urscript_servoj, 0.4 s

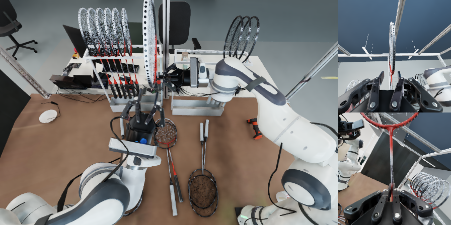R joints 30 11 4 -87 94 124 -134, 525 51 659, -1 100 -1, 83 2 56, 8. L joints -30 -28 -36 -128 124 115 -124, 319 62 773, 79 -19 58, -17 -98 -9, 46. Camera 6 8 1116, 58 -2 -81, 1 -100 3
servoj([0.5235, 0.1993, 0.0708, -1.5210, 1.6436, 2.1584, -2.3383]) # right
rq_move(232) # right
servoj([-0.5282, -0.4956, -0.6363, -2.2284, 2.1591, 2.0157, -2.1670]) # left
rq_move(121) # left

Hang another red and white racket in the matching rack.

servoj([0.5245, 0.1993, 0.0708, -1.5210, 1.6436, 2.1584, -2.3383]) # right
rq_move(255) # right
servoj([-0.4568, -0.2519, -0.7454, -2.0120, 2.0908, 1.7922, -2.0311]) # left
rq_move(123) # left
